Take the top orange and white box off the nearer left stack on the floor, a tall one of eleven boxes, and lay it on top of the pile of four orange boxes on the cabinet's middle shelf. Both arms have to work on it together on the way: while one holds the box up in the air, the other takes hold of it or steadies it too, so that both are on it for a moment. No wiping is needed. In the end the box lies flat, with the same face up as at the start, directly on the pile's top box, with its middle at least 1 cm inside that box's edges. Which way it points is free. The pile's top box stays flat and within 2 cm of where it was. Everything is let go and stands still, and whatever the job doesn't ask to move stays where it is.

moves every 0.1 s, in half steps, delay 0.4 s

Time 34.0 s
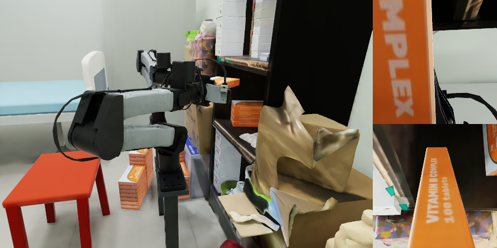C520 R523541459559503581497600499020 L508534463582500443500400500078

R534492562507522495490 L449486524526520523500
R531480554513532491490 L437484515526530519500
R537468548519540489490 L433488509524536513500
R533458526521536488490 L453508507522526506500
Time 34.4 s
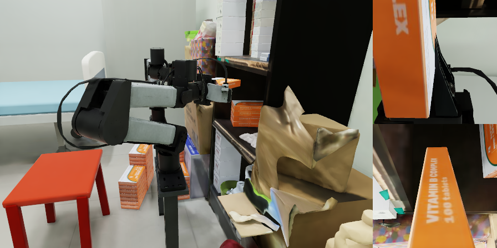C520 R525543463560507580495600495020 L500533467579509439508400495078

R535462524522542489490 L454508504520526503500
R537472530519548492490 L447500501518530502500
R536494550514552495490 L431480493514540502500
R539508551510556497490 L434472491513540501500
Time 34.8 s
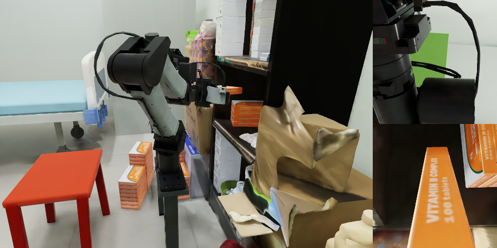C520 R527549473565512575494599489020 L491524467567517428513401489078

R542508541512560496490 L440474484513538498500
R541508540512562496490 L437474477512540496500
R538516539510560497490 L432470470509546496500
R535526539506560498490 L424466466511552495500
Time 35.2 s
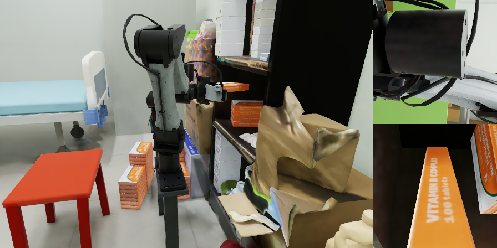C520 R532549484580507560497600493020 L479519467547521415511402482078

R533536543500558500490 L420462464508554494500
R533546546496556501490 L414458463507558495500
R520542525492540503490 L433474472507546495500
R519550526488530504490 L438476475504542495500
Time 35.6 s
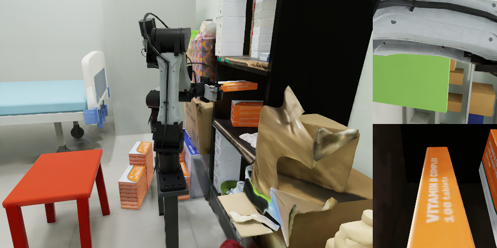C520 R538549495593502536499600499020 L470512464530523407508403478078

R519554530485524503490 L438474478502542496500
R522560548485522503490 L439470477500540497500
R517562534481514504490 L452476481500530497500
R513562522478510504490 L466488487499522498500
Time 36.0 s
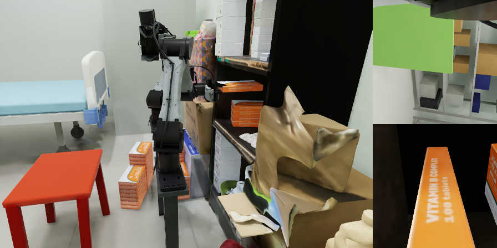C520 R543552504599500512500600505020 L462506460510526404502403474078

R513556515481508504490 L478494494499514498500
R514556520482508503490 L488496497499508498500
R514556517482506503490 L490496497499506498500
R515554511481506504490 L492496496
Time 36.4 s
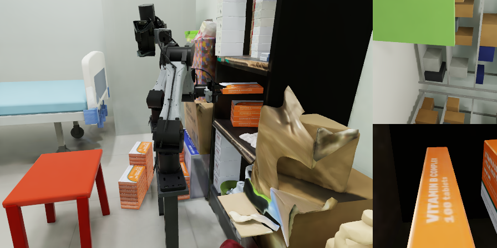C520 R545556512600500503500600507020 L455502457495527404498404474078

R515550507481504504490 L492496496
R513548505482504503490 L495496496
R511550505482504503490 L498496497
R511556505482502503490 L498496497
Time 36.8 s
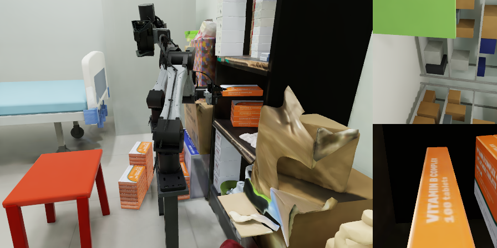C520 R546559516600500500500600507020 L454502457492527404497404473078

R510550503482502503490
R510542500484502502490
R509534499485502503490
R509532496485502503490
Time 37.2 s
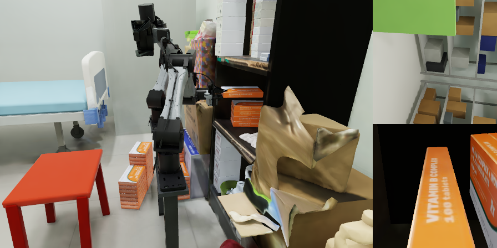C520 R547561517600500499500600506020 L453502457491527404496404474078

R508532494485502503490
R508532494484502502490
R508530494484502502490
R507530495485500503490
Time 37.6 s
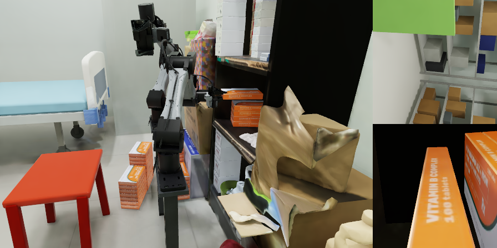C520 R547563518600500499500600506020 L453501456491526404496404474078

R503522498490500503490
R500514497491500501490
R499508498
R499506498
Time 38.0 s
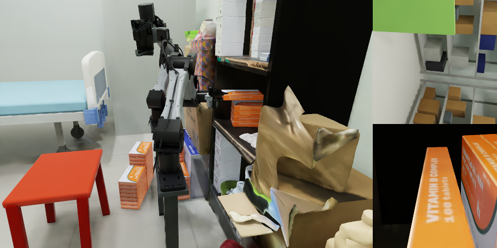C520 R547564518600500498500600504020 L453501456491526404496404474078

R499506498
R499506498
R499504498
hold
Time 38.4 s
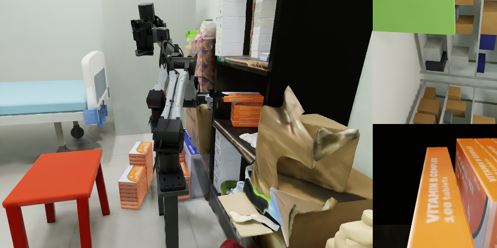C520 R548566518600501497499600500020 L453501456491526404496404474078

hold
hold
hold
hold
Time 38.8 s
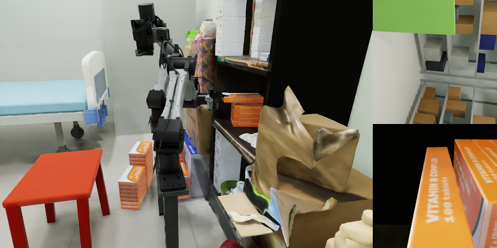C520 R548567517600501497499600498020 L453501456491526404496404474078

hold
R498506501
R498512501
R498518501
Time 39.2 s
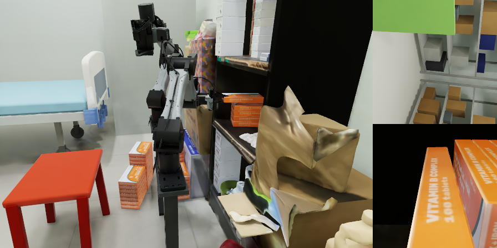C520 R548567517600501497499600498020 L453501456491526404496404474078

R498520501
R498518501
R498516501
R498516501
R498518501
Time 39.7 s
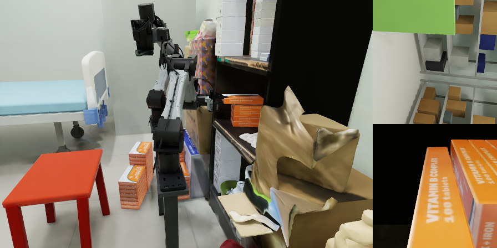C520 R548569517600501497499600498020 L453501456491526404496404474078

R498522501
R498524501
R498528501
R500534503
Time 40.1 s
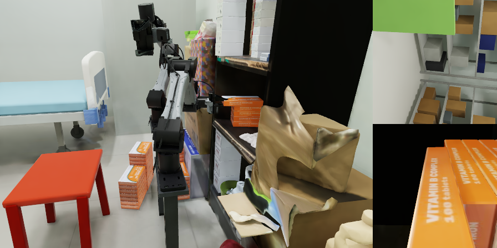C520 R548571517600501497499600499020 L453501456491526404496404474078

R500500500500500500490
R500500500
hold
hold
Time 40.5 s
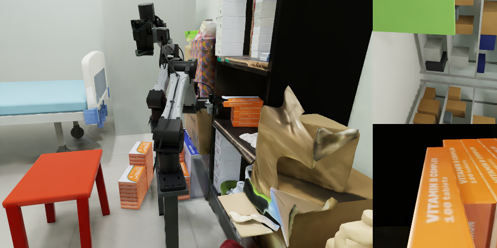C520 R548572517600500497500600503020 L453501456491526404496404474078

R500498500498500501525
R500496500497500500525
R500496500497500500537
R500496500498500501517
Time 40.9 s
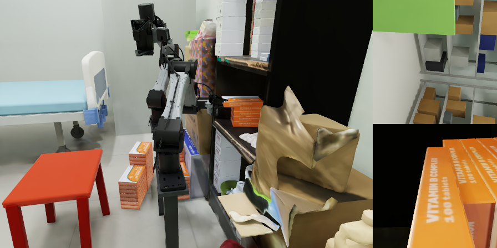C520 R548572517600500497500600504020 L453501456491526404496404474078

R500498500498500501509
hold
R500494500
R500494500
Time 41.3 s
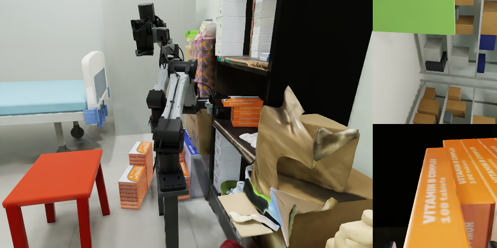C520 R548572517600500497500600503055 L453501456491526404496404474078

R475492496501490504500
R449490494501478509500
R434482493502468513507
R430470506508464514507
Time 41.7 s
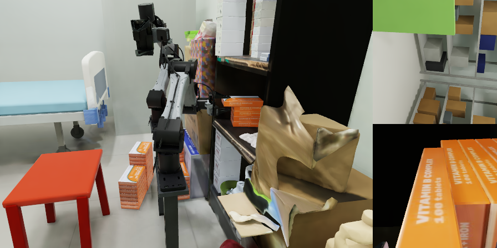C520 R548573517600501497499600502059 L453501456491526404496404474078

R447476508508470514500
R462488505503472515500
R467498502499472516500
R470496499499474516500
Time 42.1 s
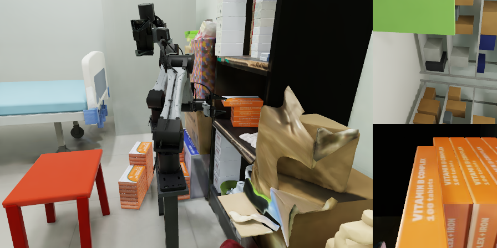C520 R542573514600505506495600499063 L453501456491526404496404474078

R475488506503480510500
R477484509504482509500
R477486506503482510500
R477486502503482510500
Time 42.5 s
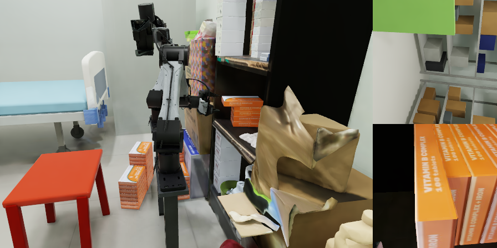C520 R536572513597512520488599497065 L453501456491526404496404474078

R475482503503480510500
R475482506504480509500
R480486507503486508500
R486486508503492505500
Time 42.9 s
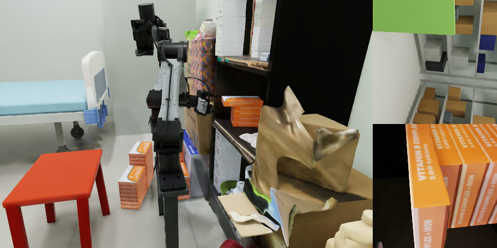C520 R533572513594518528483598495065 L453501456491526404496404474078

R490486507504494502500
R492486506506496501500
R493482507506498501500
R495480506507498500500
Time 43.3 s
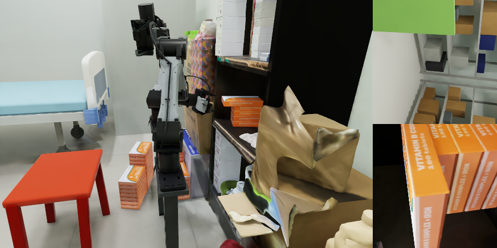C520 R530571513591522534479598493065 L453501456491526404496404474078

R495482506507498500500
R498484504
R498490504
R500494503
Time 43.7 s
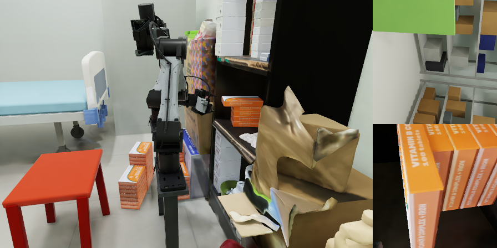C520 R530572513591523536478597492065 L453501456491526404496404474078

hold
hold
hold
hold
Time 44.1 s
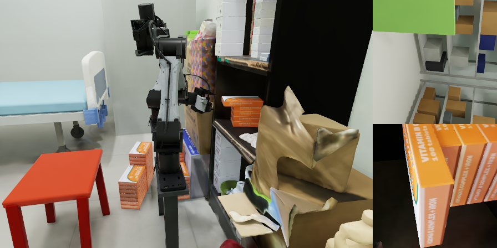C520 R529570514590522537478597494065 L453501456491526404496404474078

hold
hold
hold
hold
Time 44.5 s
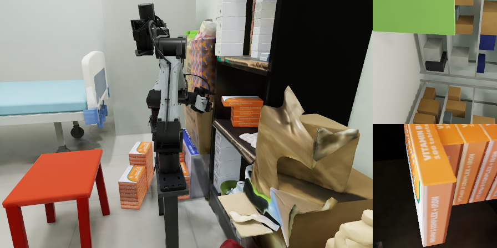C520 R529569514590522537478598495065 L453501456491526404496404474078

hold
hold
hold
hold
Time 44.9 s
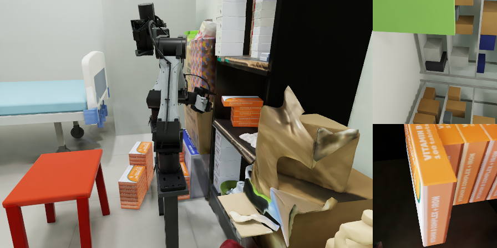C520 R529569514590522537478598495065 L453501456491526404496404474078

hold
hold
hold
hold
